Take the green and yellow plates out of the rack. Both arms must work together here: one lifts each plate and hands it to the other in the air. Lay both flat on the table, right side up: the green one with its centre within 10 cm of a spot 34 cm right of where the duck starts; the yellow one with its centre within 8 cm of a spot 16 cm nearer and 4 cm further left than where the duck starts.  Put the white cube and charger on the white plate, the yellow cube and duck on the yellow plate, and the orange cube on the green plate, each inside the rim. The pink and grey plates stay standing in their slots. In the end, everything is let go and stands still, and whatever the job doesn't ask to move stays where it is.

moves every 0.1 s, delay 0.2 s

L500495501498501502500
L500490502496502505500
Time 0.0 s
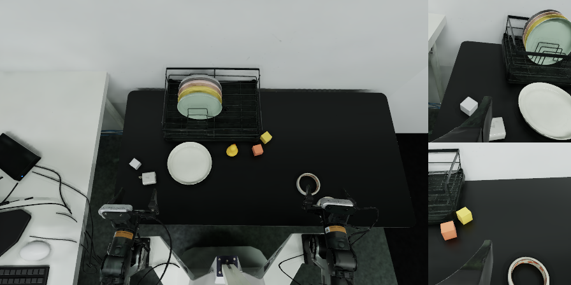C571 R588716287508541591600500492100 L439714285510536593599488494100

L500477510491504511491
L500464518488506516491
L502457534486507522488
L504456545485508525492
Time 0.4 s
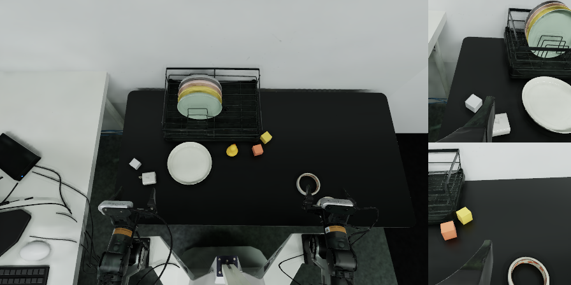C571 R588716287508541591600500492100 L439709287508546589600497492092

L509463558486509528488
L512469567488507528491
L517480573490507527488
L521487575491507526491
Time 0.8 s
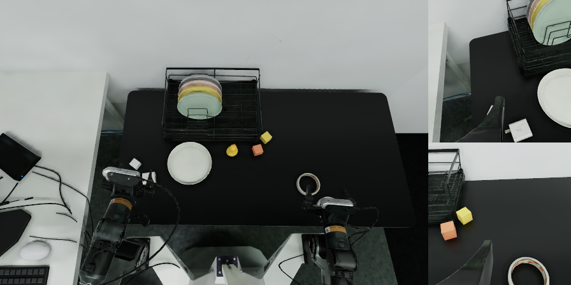C571 R588716287508541591600500492100 L440697304500562578595525480076

L527497574493506525488
L530503573495506524491
L534511570497506523488
L536515569498507522491
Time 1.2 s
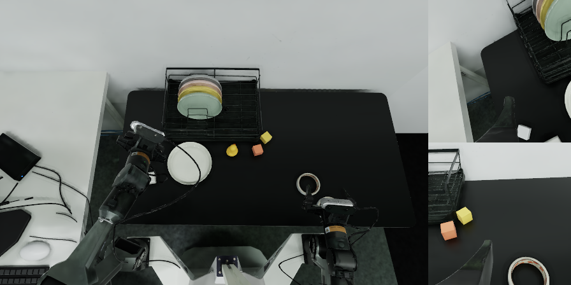C571 R588716287508541591600500492100 L448696329487570571582548468060

L540522564500507522488
L541527560501507521492
L543531554502506520488
L543533549503506519491
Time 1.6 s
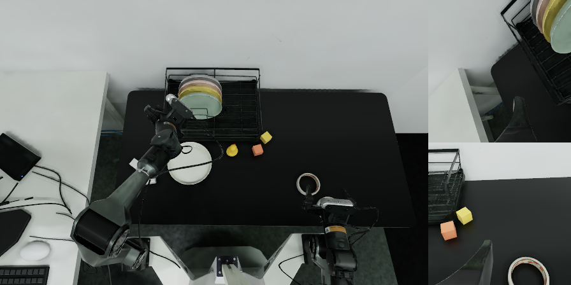C571 R588716287508541591600500492100 L461705351477567570563565459045

L538530539504505516490
L533527531504505513494
L523517521504503509500
L516510515504502506500
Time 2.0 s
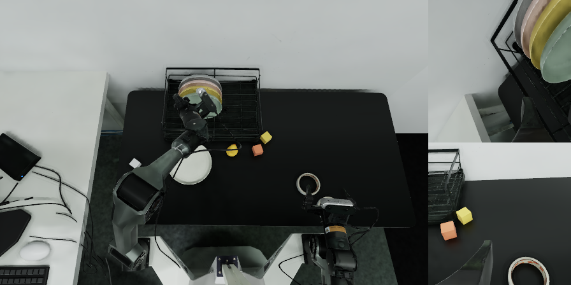C571 R588716287508541591600500492100 L474718365470562573545576454031

L508501508503500503500
L504497505
L502495503
L502495502
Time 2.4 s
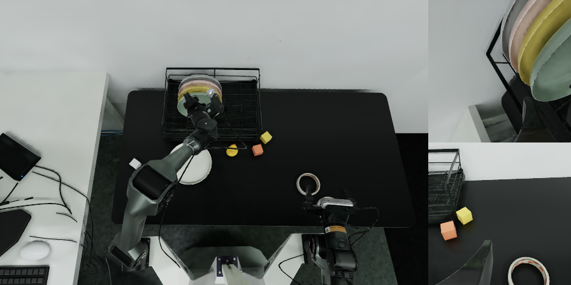C571 R588716287508541591600500492100 L477722369469559574540579454031

L502496501
L502496501
L502496501
L501498501
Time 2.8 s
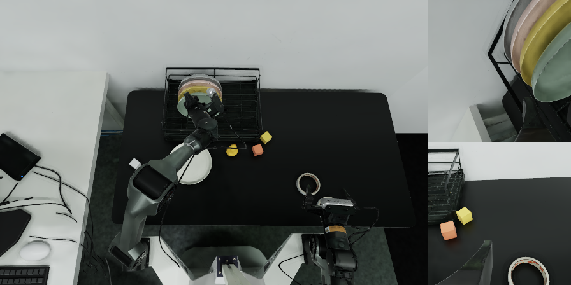C571 R588716287508541591600500492100 L477721369468558575540580455031

hold
hold
hold
hold
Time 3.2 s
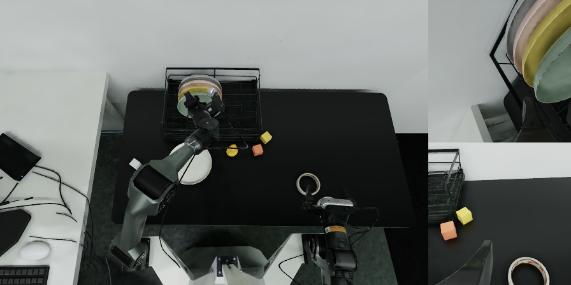C571 R588716287508541591600500492100 L477721369468558575541580456031

L498504506
L497508512
L494512517
L493513519
L492511518
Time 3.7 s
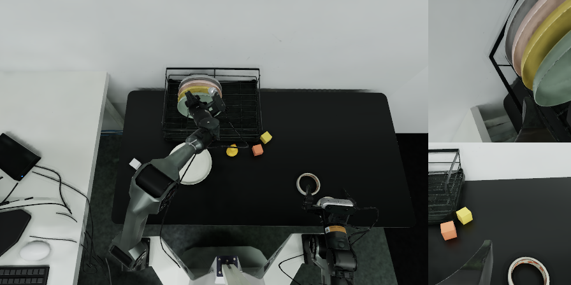C571 R588716287508541591600500492100 L478723371468558575540580456031

L493508515
L495506512
L496505511
L496505510
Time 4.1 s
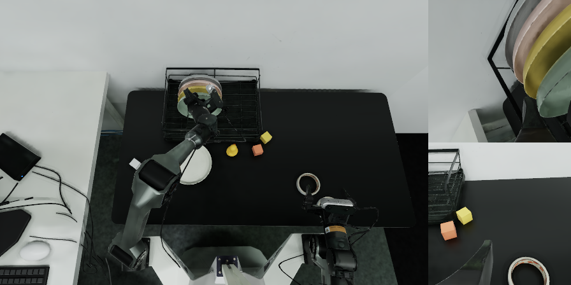C571 R588716287508541591600500492100 L476726376467558575541580456031

L496505510
L496504507
L496503506
L496503506
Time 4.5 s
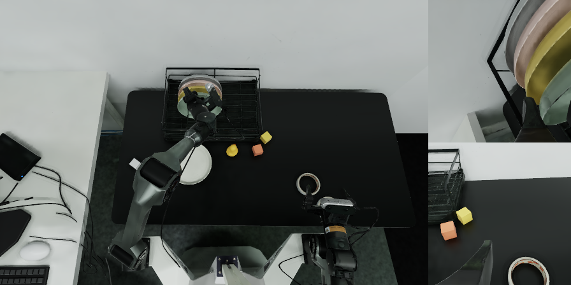C571 R588716287508541591600500492100 L475728378468558575541580456031

L497502506500502500469
L497501505500502500469
L498500503500501500485
L498500503
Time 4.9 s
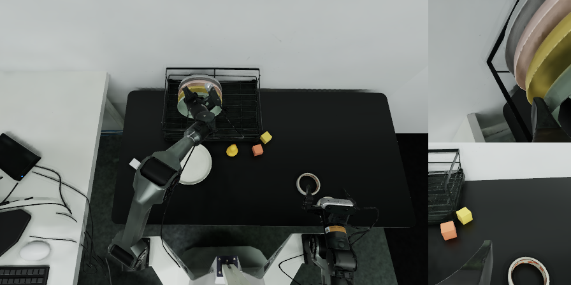C571 R588716287508541591600500492100 L475729379468558575540580456004

L498500503
L498500503
L498500503
L498500502
L498500502
L498500502
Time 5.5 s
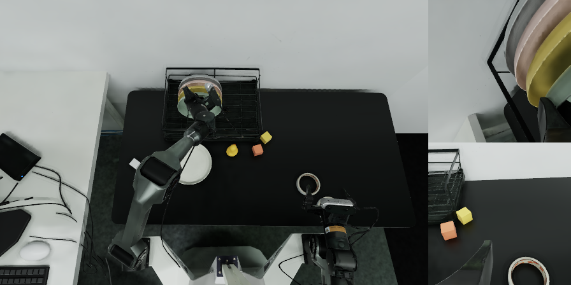C571 R588716287508541591600500492100 L475729379468557575539580455004

L498500502
L498500502
L498500502
L498500502
L498499501
L498498500502500499497
L498496498504500499497
L498494496506500499497
L498488494507500499497
L500481493507499498497
L501470494505499498497
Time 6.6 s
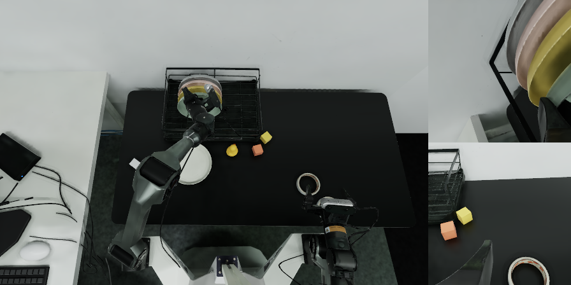C571 R588716287508541591600500492100 L474729379469555578538582458004

L502459495504500498497
R497495502498499501500 L502448495503500499497
R495491503497497501500 L502441495
R488478511493493503489 L501436494
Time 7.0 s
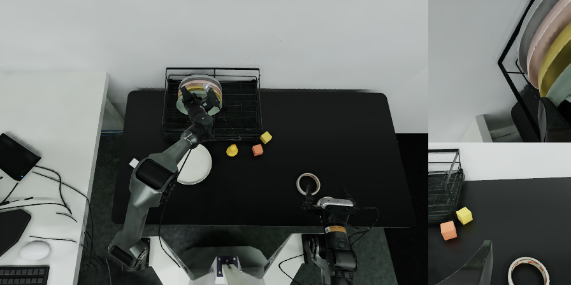C571 R588716287507542591600500492100 L474721378470553579539583460004

R481467518490490504489 L500435493
R473462532488488504485 L503443483497498496497
R467462542486487503489 L505452474492497493497
R458471551485487502485 L509472462485497488497
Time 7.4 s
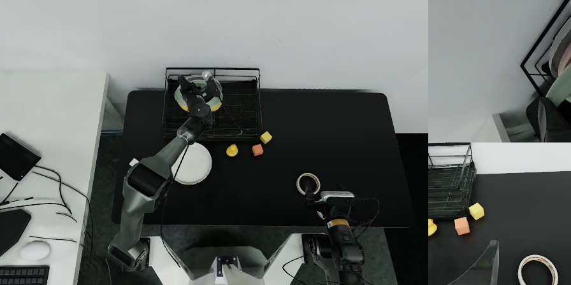C571 R583708292497552585600504501084 L474703378470553580540583461004

R452478557486487501490 L513488454480497484497
R447492556487488499485 L518507451478497482497
R444501554487488498489 L521520452477497481497
R440512549488489498485 L522532456477497481497
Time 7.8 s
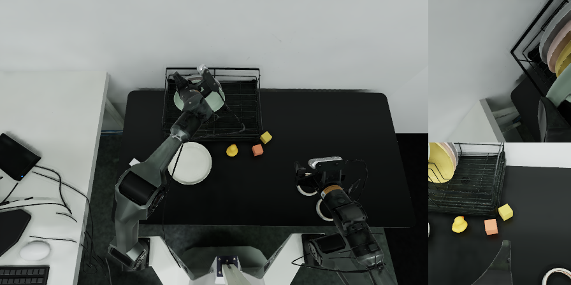C571 R568701309484567572599508515064 L474699367474571566555567449004

R438518545490490498490 L521541458477498481497
R438526538490491497485 L520546460477498481497
R439528534492491497489 L517546462478497481497
R447527526494492497488 L516538469482497483497
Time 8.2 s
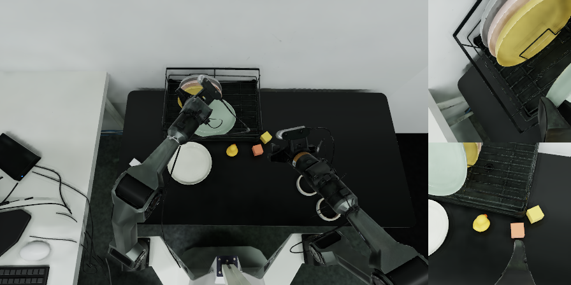C571 R547708324478579558596508525044 L480712354488589544568539438004

R455525519495493497493 L516532473485498485497
R468517512497495498500 L514522480489499489497
R477511509499497499500 L512515485492500492497
R488505505 L509508490495500495497
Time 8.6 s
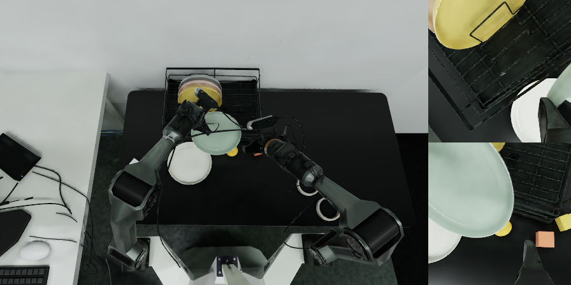C571 R532718330477584549594507532033 L483723346502596527576517437004

R494502504 L507503493498501497497
R496499503 L506501494
R496498503 L506501494
R496498503 L506500494
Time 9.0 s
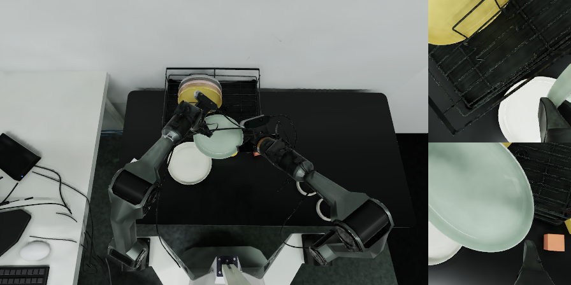C571 R530719331477585548594507532033 L484725345504597524576512437004

R497498503 L506500494
R497498503 L505499495
R498499502 L504498497
R498499501 L503497498
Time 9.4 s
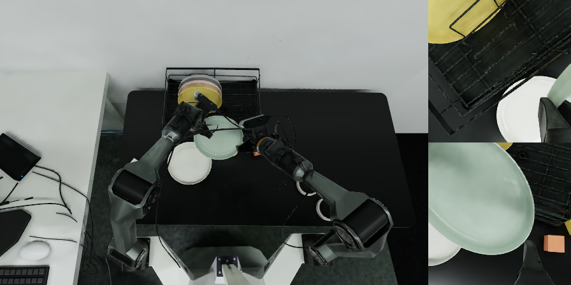C571 R529719331477584549594507533033 L484726344505597523577511437004

L503497499
L502497499
L502498499
L501499500
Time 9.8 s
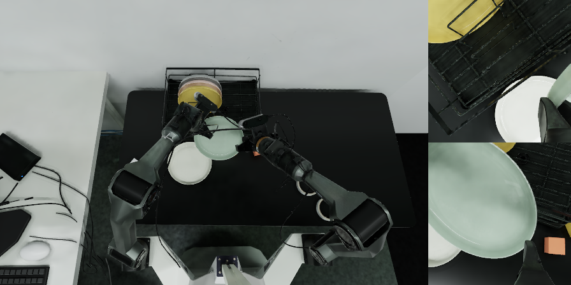C571 R529719331477584549594506533033 L485726344505597523577511437004

hold
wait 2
R498506504499499498500
R495511509498497497500
R494515511498497496500
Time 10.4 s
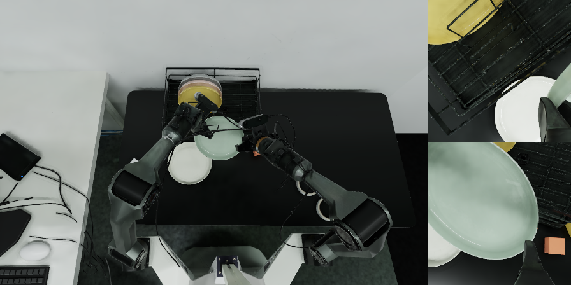C571 R529719332477584549594506533033 L485726344506597523576511436004

R496516509498497497500
R497514507498499498500
R498511506
R498508506
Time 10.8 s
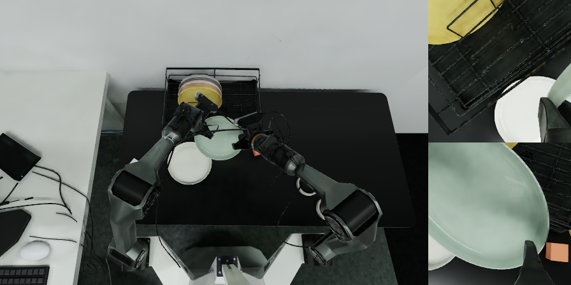C571 R526724335478586547593503537033 L485726344506597523576511436004

R499507505
R499507505
R500506505
R501505505
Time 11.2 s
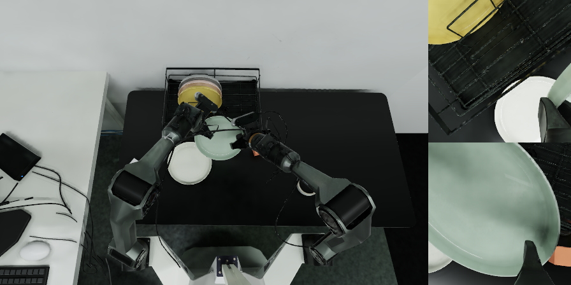C571 R525727336478586546593504537033 L485726344506597523576511436004

R501504504
R502503504500500499467
R503501503500500499467
R503500502500500500483
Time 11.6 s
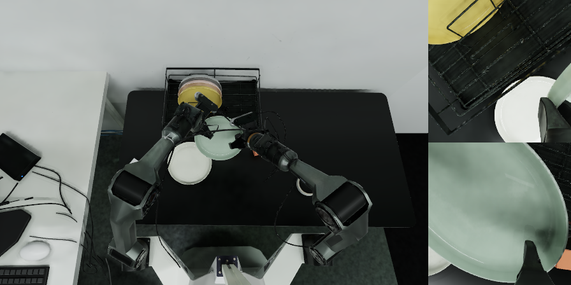C571 R524729337478586546593503538017 L485726344506597523576511436004

R502499501
hold
hold
hold
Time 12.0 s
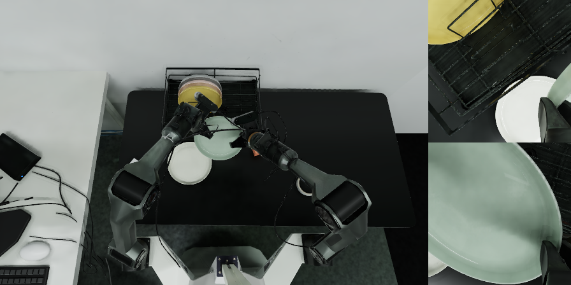C571 R525729337479586546593503537004 L484726344505597523576511436004

hold
hold
hold
L501500500500500500519
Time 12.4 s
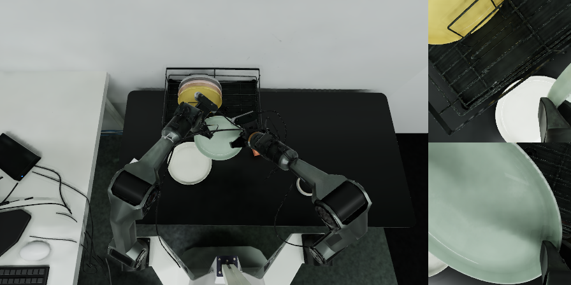C571 R525729338478586546593504537004 L484726344505597523576511436004

L501500500500500500519
L500501500500500500513
L497503499
L496503499
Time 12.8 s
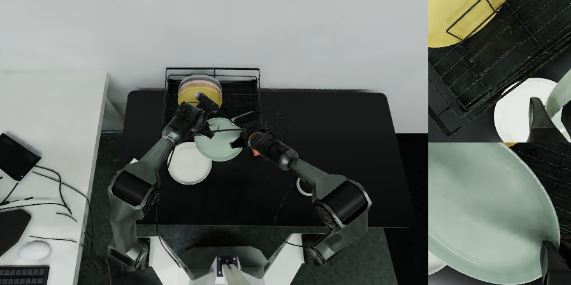C571 R525729338478586546592503539004 L486725344506597524576511436021

L496503499
L497503499
L496490497
L496478495
R506501496498504501497 L494472502505501505500
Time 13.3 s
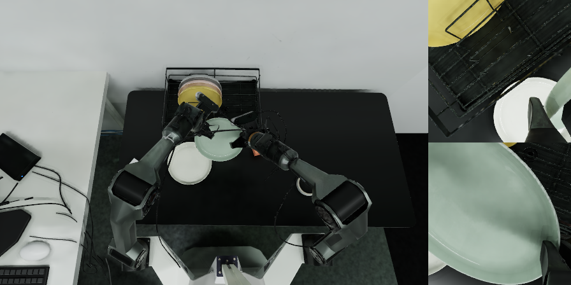C571 R525729338478586546592503538003 L486725343506597524576511436022

R513503493497506503497 L493471511510502509500
R531508483493514507497 L492483528518504515500
R546511476489520510497 L492495539522505520500
R557513470487526514497 L492503548526506522505
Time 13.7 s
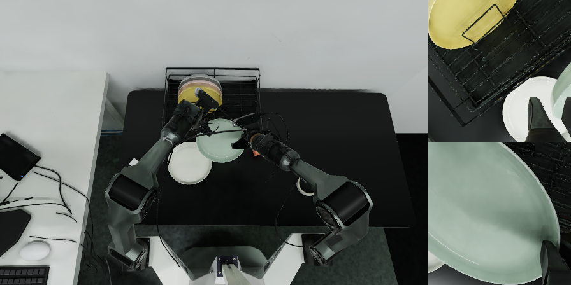C571 R530731335480588543595506532003 L483717346500595532573522436022

R562514467486528516497 L493508552527506522505
R564515466486529516497 L494510550526507521505
R565515466485529516497 L494510547524506520500
R565515470486529516497 L495509539521505518500
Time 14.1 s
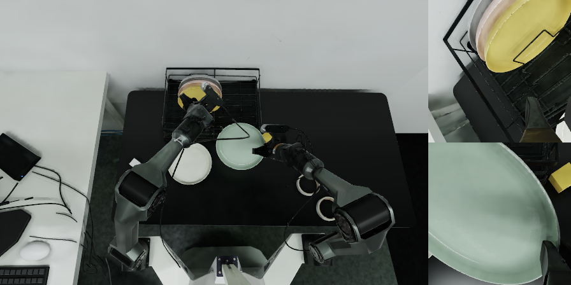C571 R551736323479592534597524497003 L480717362481578559559557443028

R565517472485528516497 L496508533518505515500
R563520479485527516497 L498506522512504511500
R562521485485526516497 L500505515508502507500
R562525494485524515497 L500504508504501504500
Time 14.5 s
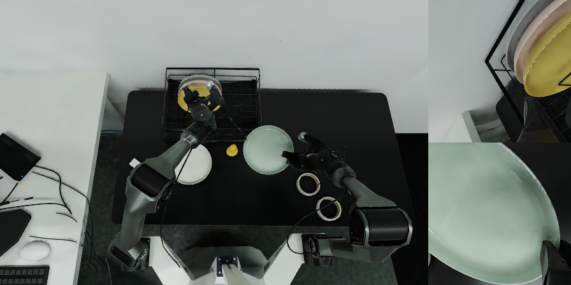C571 R574741314474593528584536458003 L478720374473560575544577454029

R562527501486523515497 L500503504502500502500
R557528511488521515497 L500502502
R553529516489520514497 L500503501
R540529515491515512497 L501503501
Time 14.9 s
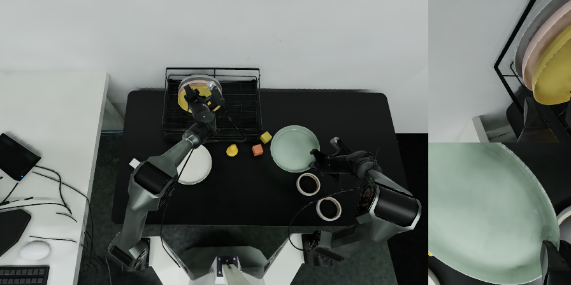C571 R597750315469592522561537430003 L478720376473557577541580456029

R530530512492512510497 L501503501
R516528505494506507497 L501502501
R506527501496502505497
R500523499498500504497
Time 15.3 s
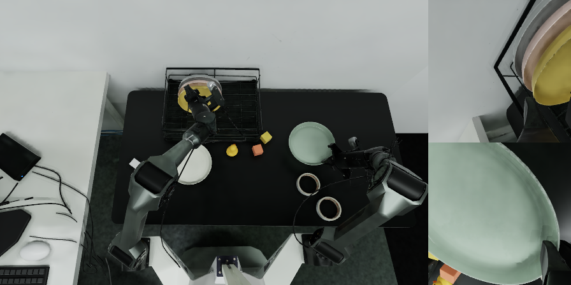C571 R610761320464591520544536418003 L478721376472557577541580456029

R498520499500499503497
R499516501
R500513501
R499510501
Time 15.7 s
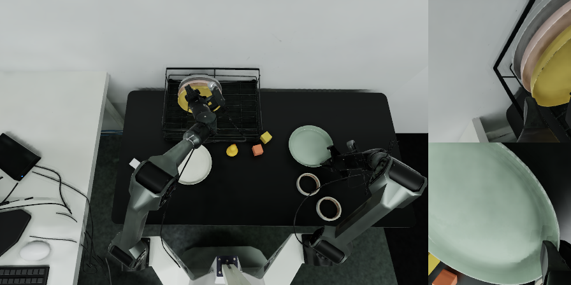C571 R610767320462591519543535417003 L479721376473557578541580456029

R499507501
R499504501500499501514
R499502501500499501512
R498502500500499501508
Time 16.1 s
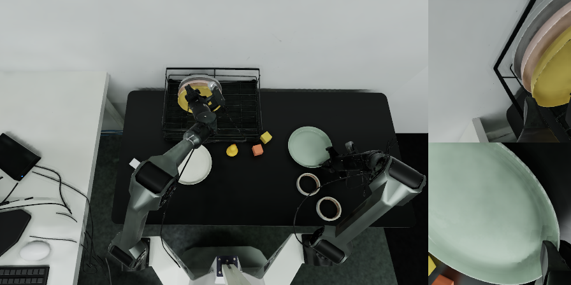C571 R610770320462591519543535417007 L479721376473557578541580456029

R497502499
R497502499
R497502499
R497502499
R498501499
R498501499
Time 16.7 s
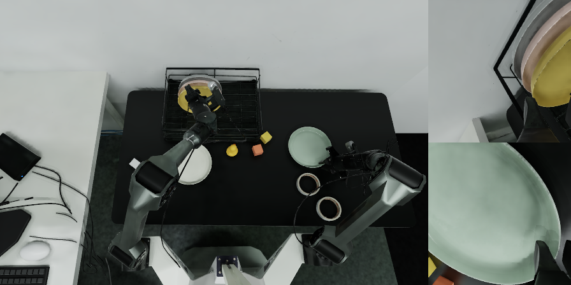C571 R610770320462591519543535417015 L479721376473557578541580456029

hold
hold
hold
hold
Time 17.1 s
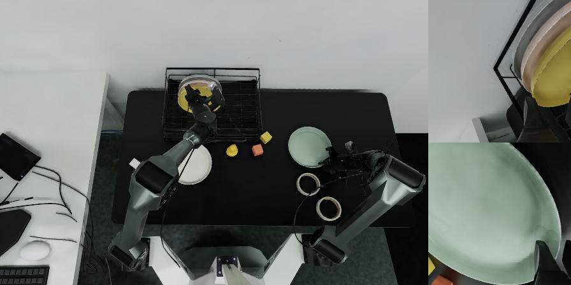C571 R610770320462590519543535417015 L479721376473557578541580456029

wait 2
R504487498500500500506 L498502502
R508475496500500500506 L498503504
R507462496500500500500 L496505508
R505455496500499499500 L495506511499501500500
R501454497500498499500 L494507513
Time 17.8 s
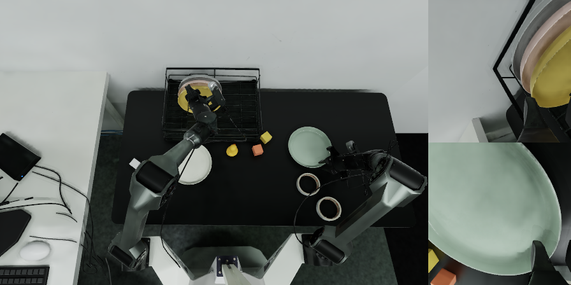C571 R610764319460590519543536417020 L479722376473557577541580456029

R491458496500493498500 L492508515
R481462495500489497500 L491509515
R479469495500488497500 L493509513
R472474494499486497500 L494508512
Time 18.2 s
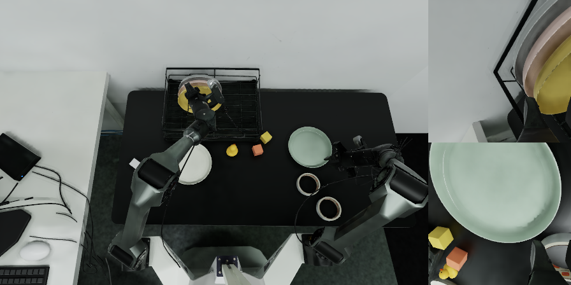C571 R608750319460590517548537420020 L477724381473557578540580455029

R468477492499485497500 L495507511
R468479492499485497500 L495506510
R467479491499484497500 L495506509
R467479492499484497500 L495506508
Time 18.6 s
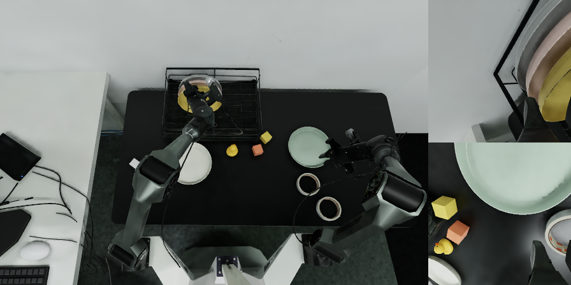C571 R598742318460591511561536430020 L476726384472557577540580455029

R469480492499484497500 L496505507
R480487493499490497500 L497503505
R485488495499492497506 L497502504
R487488497500493497506 L497502504
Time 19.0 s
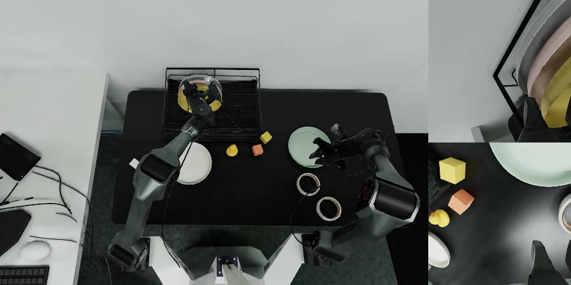C571 R588736316460591503574534442020 L475728385472557577540580455029

R487488497500493497500 L497502504
R489488498501493498500 L496503504
R491490499501494498500 L496502503
R494491499501495498500 L497502503
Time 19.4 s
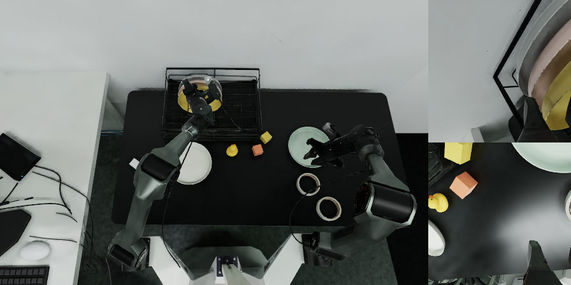C571 R583733315460592499578533447026 L475728386472557577540580455029

R497493500501497497500 L497501503
R497493500501497497500 L497502503
R497493500501497498500 L497502503
R496492500501497498500 L497502503
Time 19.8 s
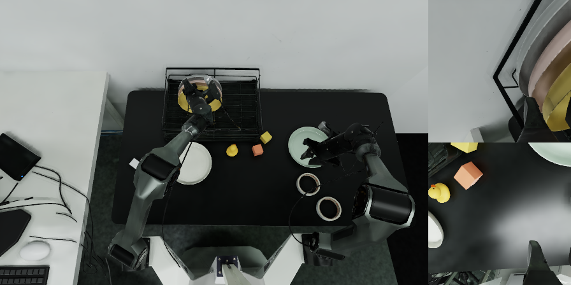C571 R580732315461592497581533451026 L475728386472557577540580455029

R496493500501497498500 L497501503
R498494500502498498500 L497501502499501500471
R501496501 L497501502499500500471
R502497501 L499501501499500500486
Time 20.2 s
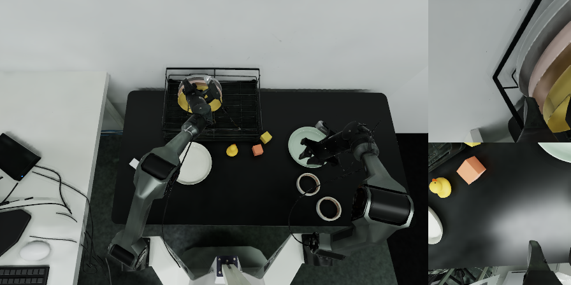C571 R578731315461592496582533454026 L475729387473558577540580454014

R502497500 L499499501
R502497500
R502498501
hold
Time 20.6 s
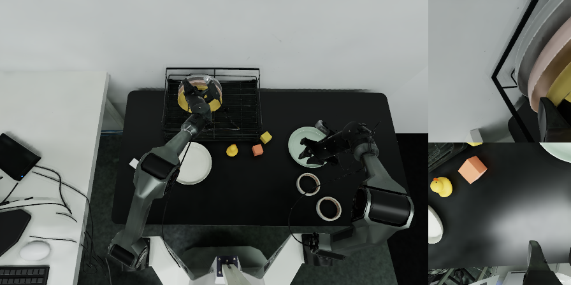C571 R579730315462592497583532454026 L475729387473558577539580453004

hold
hold
hold
L500498500502500499497
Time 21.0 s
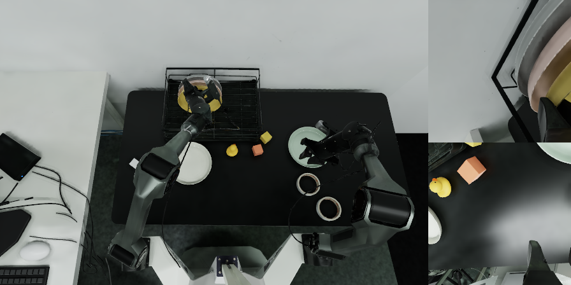C571 R579730315463593497583532454026 L475729387473558577539580453004

L500497499
L499495496505500499497
L500493493508500499497
L500486492508500499497
L502478492508501500497
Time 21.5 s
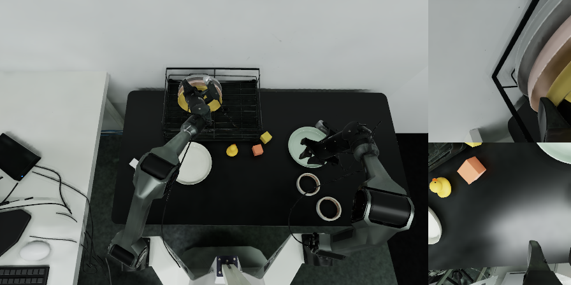C571 R579730315463593497583532454026 L474729386473556578540581456004

L504466493506501501497
L505456495505501501497
L505446496503501502497
L504439495502501502497
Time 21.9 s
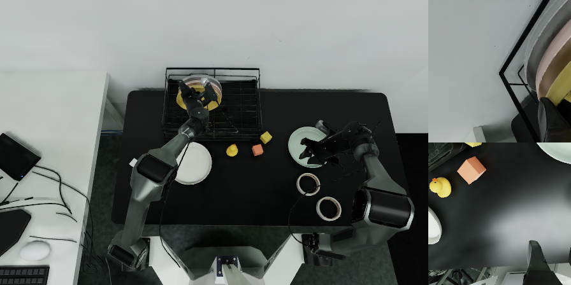C571 R579730315463593497583532454026 L473724385473552581542582461004

L504434493
L504433490501501501497
R494499502502498499500 L506445476496500498497
R489498504505496498500 L509457463491500495497
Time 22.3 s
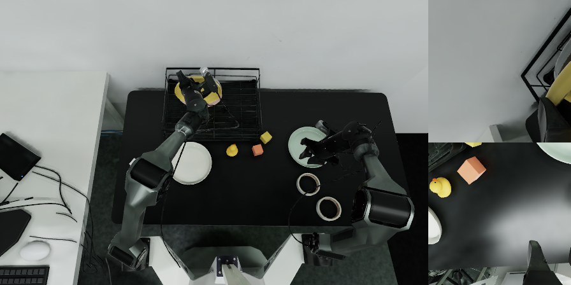C571 R579730315463593497583532454026 L473706385473551582542582462004

R473494509511490495500 L513477450486499490497
R460493512517486493500 L516491443482499487497
R448491514521482491500 L517509443480499485497
R443490517524480490500 L517522445478499485497
